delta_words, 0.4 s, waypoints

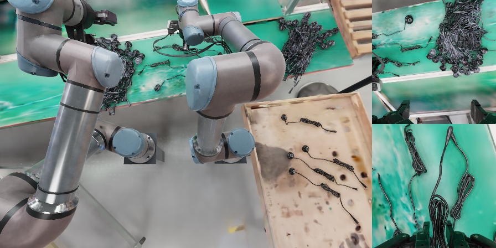R 8 885 620, 0 100 -1, 14 1 99, 27. L -289 543 480, 1 85 53, -100 2 -1, 88. Camera 986, 0 97 23, 100 0 0

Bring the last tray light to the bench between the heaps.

R left 54 down 77 away 8 tipaway 0 close 27
